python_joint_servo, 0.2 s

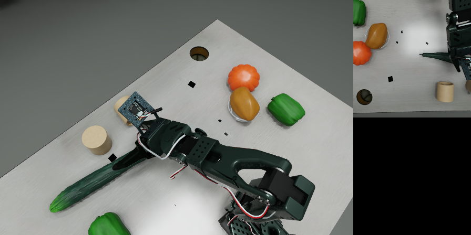R joints -15 -10 42 3 90, 272 79 114, 79 22 -57, 23 -97 -5, 98. Camera 74 139 553, 34 -30 -89, -64 -77 2
arm.servo_j([-0.264, -0.179, 0.728, 0.057, 1.571])
arm.gripper.move(0.098)

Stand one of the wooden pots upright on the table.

arm.servo_j([-0.291, 0.001, 0.622, -0.122, 1.587])
arm.gripper.move(0.090)
